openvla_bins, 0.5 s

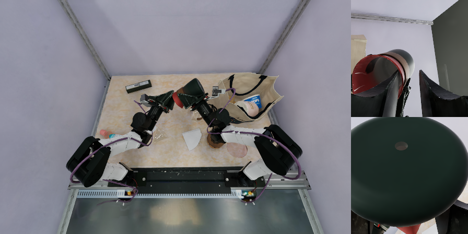R 40 -106 699, -58 -81 5, 34 -18 92, 76. L -15 -105 683, 47 -88 11, -44 -34 -83, 29. Camera 854, -3 -50 -87

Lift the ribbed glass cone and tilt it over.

125 130 128 128 129 127 106 97 147 137 127 125 130 87
